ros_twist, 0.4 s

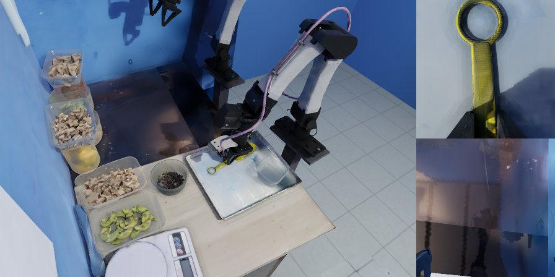R 275 -298 313, 46 -1 -89, 0 -100 1, 90. L 280 194 17, 33 1 -94, 1 -100 -1, 15. Camera 676 609 736, -40 -55 -74, -84 54 5

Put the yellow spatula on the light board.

right_twist: {linear: {x: 0.000, y: 0.000, z: 0.000}, angular: {x: 0.00, y: 0.00, z: 0.00}}
right_gripper: {position: 0.090}
left_twist: {linear: {x: -0.002, y: 0.001, z: 0.086}, angular: {x: 0.01, y: 0.01, z: 0.00}}
left_gripper: {position: 0.000}
